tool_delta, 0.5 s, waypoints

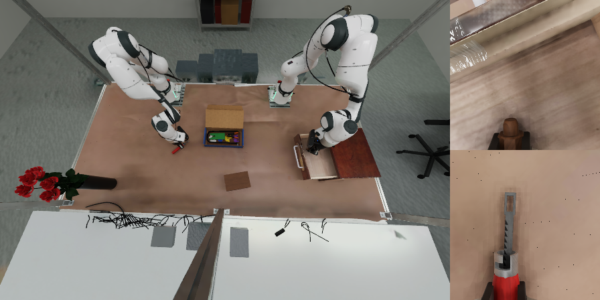R -386 1044 378, 0 100 0, 68 0 -74, 22. L 616 937 305, 0 100 0, 35 0 94, 20. Camera 1063, -1 95 31, 100 1 0

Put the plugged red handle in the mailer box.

R501498499500500500478 L500500500500500500480
